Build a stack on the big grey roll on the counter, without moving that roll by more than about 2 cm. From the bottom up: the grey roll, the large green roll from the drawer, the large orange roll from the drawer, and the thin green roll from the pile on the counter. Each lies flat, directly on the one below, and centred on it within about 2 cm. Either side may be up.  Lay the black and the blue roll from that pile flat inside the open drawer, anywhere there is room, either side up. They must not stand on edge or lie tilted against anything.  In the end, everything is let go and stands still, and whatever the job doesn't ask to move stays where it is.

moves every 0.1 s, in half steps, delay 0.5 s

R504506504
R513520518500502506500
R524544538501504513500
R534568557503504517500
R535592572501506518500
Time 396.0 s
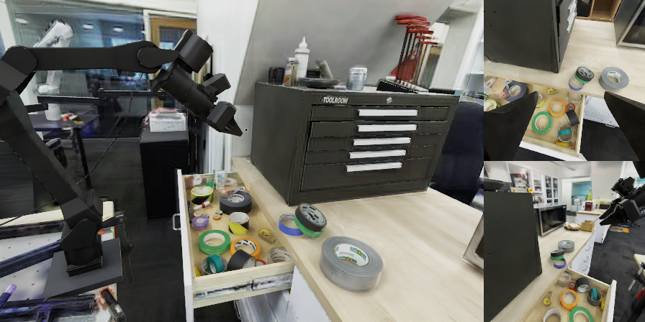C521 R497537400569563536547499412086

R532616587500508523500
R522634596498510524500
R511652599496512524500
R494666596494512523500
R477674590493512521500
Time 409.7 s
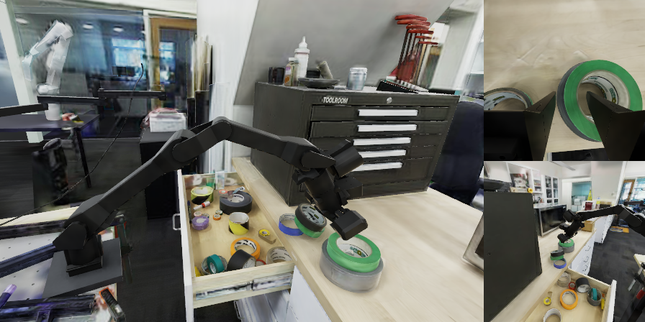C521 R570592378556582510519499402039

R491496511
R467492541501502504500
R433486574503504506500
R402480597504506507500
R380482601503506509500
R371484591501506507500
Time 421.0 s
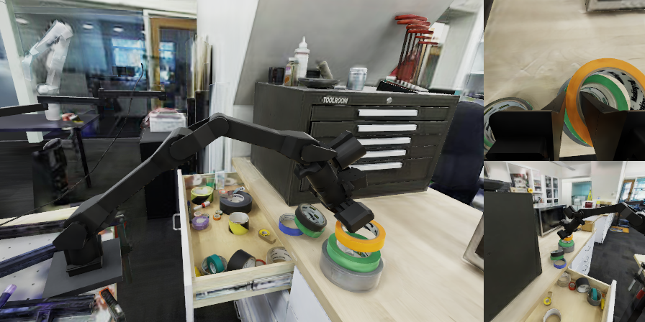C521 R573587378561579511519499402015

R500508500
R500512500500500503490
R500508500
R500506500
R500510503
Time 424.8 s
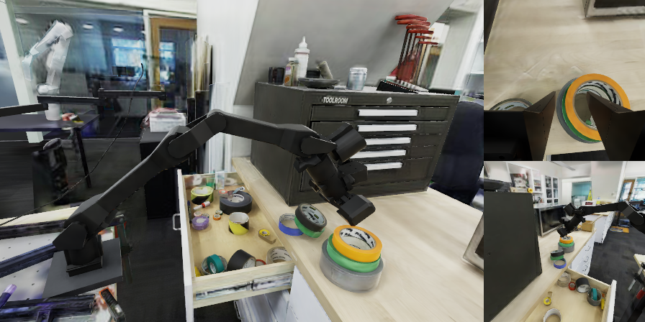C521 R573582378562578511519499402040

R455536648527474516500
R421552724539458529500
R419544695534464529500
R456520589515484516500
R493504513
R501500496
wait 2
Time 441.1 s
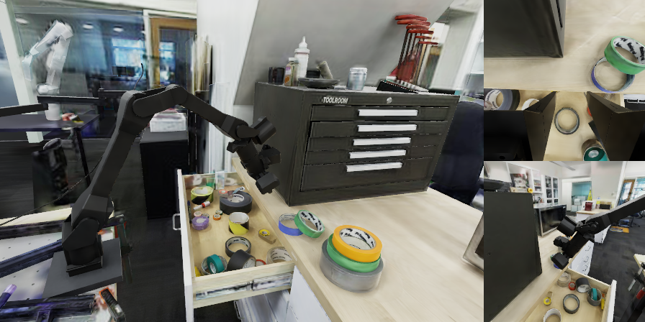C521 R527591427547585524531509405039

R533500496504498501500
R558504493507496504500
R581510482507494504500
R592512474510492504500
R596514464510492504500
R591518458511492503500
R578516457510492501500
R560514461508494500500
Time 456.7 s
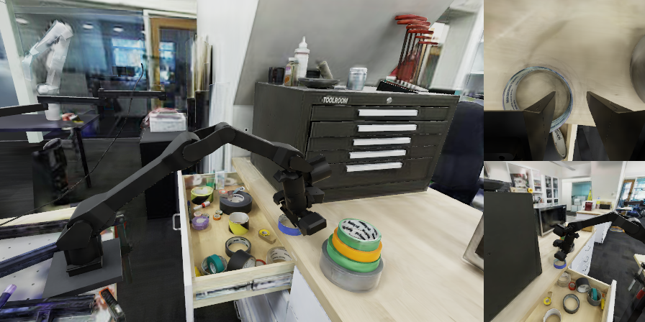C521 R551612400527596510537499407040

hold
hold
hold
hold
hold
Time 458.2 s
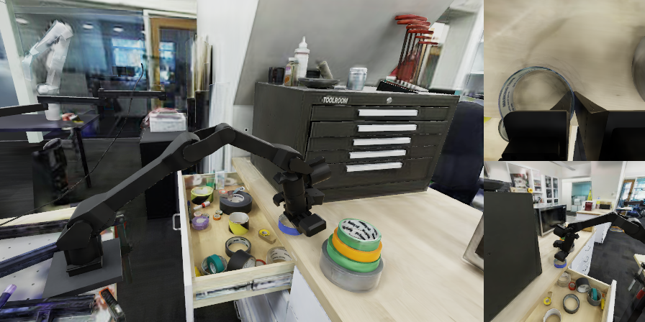C521 R550611400527596510537499407002

R494490500
R497498500
R499500499
hold
hold
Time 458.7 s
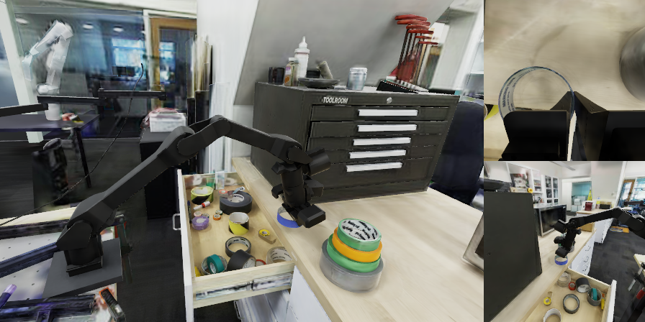C521 R548604399528596510537499407002

hold
hold
R493500504500498500498
R472500522500492500498
R446502539500488500498
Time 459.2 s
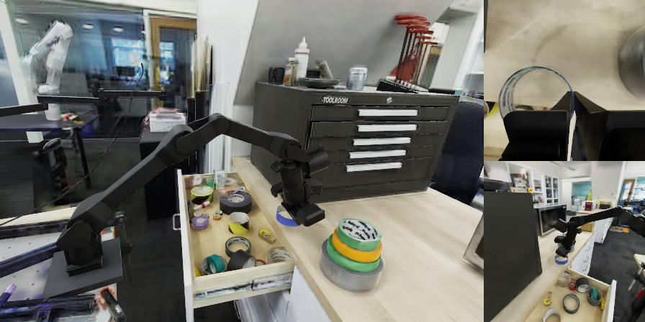C521 R548604399528596510537499407002

R425502549500484500498
R418502545500484500498
R425504535500486500498
R449504519500490500498
R479502507
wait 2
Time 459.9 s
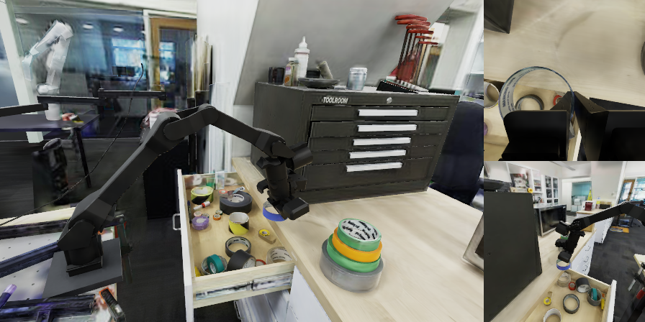C521 R534604408526596513546499411002

hold
hold
R494510511500498500498
R479536538500490500498
R453570569500480500498
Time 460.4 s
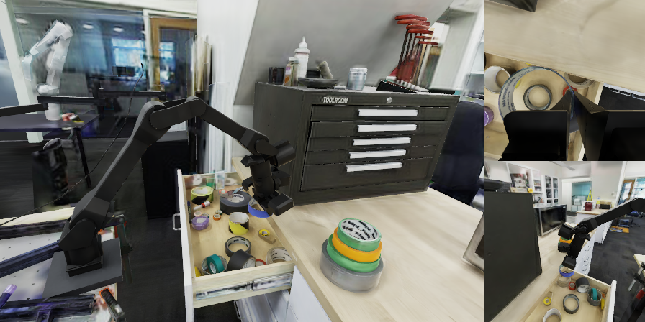C521 R528604410526596514550499413002

R427600591500472500498
R402614597500468500498
R383618592500464500498
R376610577500464500498
R384592556500468500498
R405568535500476500498
R439542518500486500498
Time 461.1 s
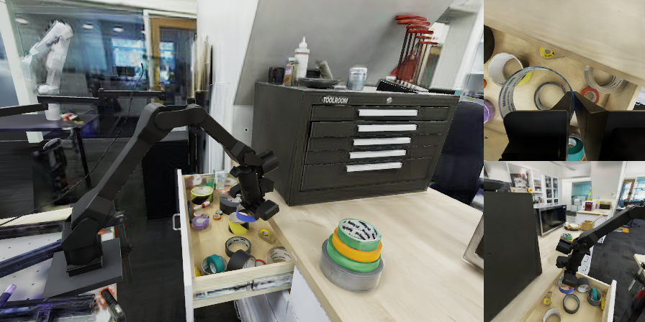C521 R514622427523595518564499423002

R475516505
R496502501
hold
hold
hold
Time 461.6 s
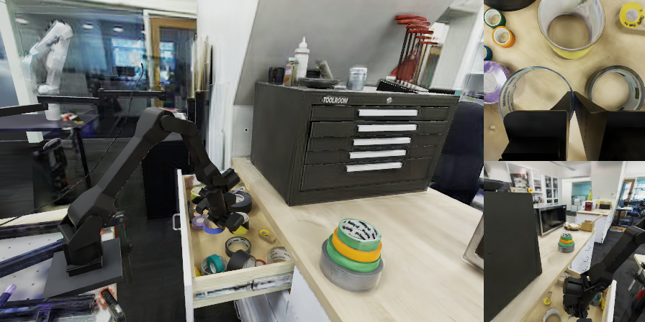C521 R488642439518595524581499441002

hold
R501508501493500501498
R501514501490500501498
R501514501489500500498
R501512501489500500498
R503512500493500501498
R500512500
R500512497
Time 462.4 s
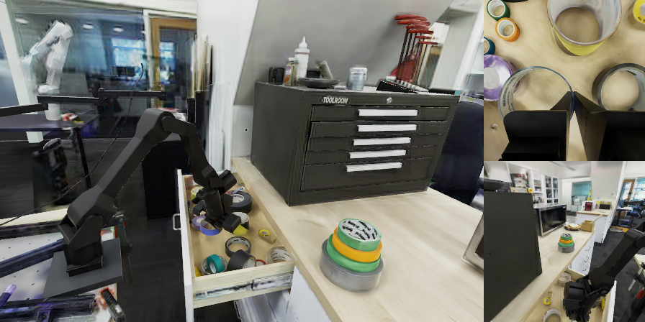C521 R488644439517596520581498442002

R500510500
R500510500
R500510500
R500510500499500499498
R500510500
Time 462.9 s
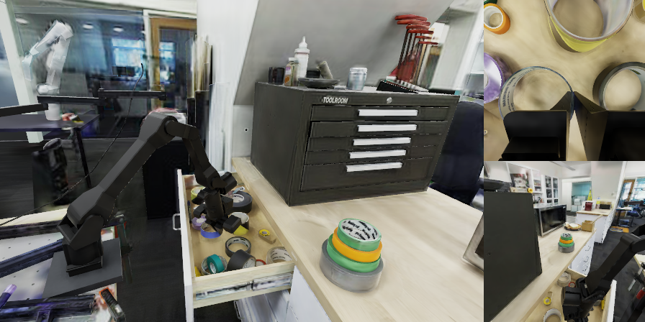C521 R488647439517597515581495442002

R501510501
R503510500
R503510500
R500510500
R500504500
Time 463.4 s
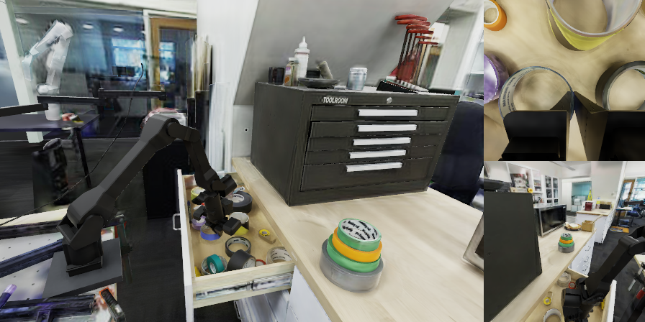C521 R488649439517597515582495442002

hold
hold
hold
R499502499499502501538
R499502499499502501538
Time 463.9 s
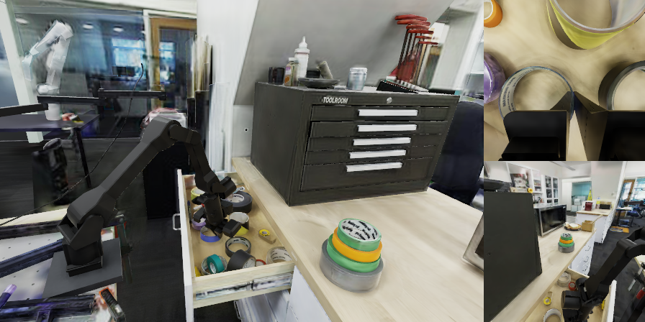C521 R488651439517597515582495442002

R503500500500500500530
R501500501500500500508
hold
hold
hold
hold
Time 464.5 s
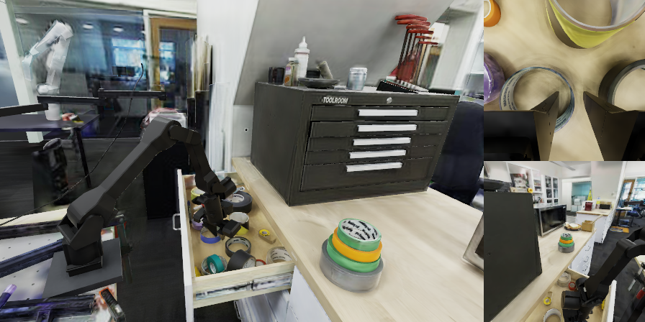C521 R488651439517597515581495442042

hold
R499488499
R500476500
R500470500
R500476500
R499476499
R499474499
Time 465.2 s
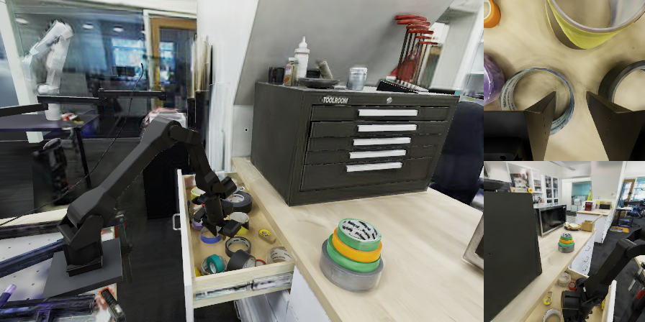C521 R488651439517597515581495442039

R499470499
R499470499
R500470500
R499470499
R500476500
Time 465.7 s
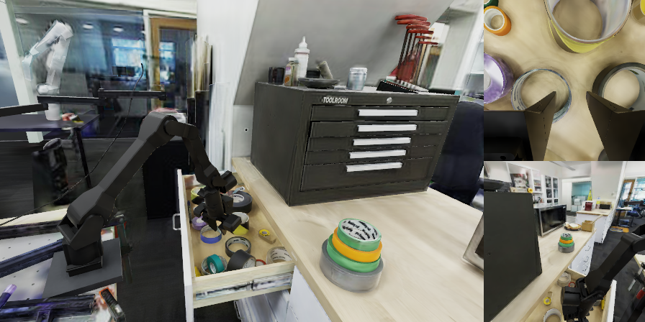C521 R488644439517597515581495442039

R499478499
R499474499
R500468500
R499468501
R500478500
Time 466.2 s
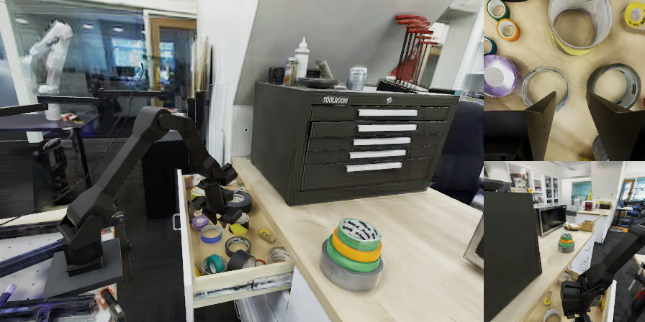C521 R488637439517597515581495442039

R500490500
hold
hold
hold
hold
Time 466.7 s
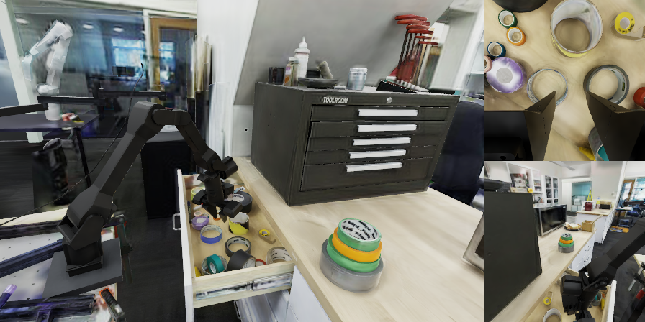C521 R488630439517598514581495442039

hold
hold
hold
hold
hold
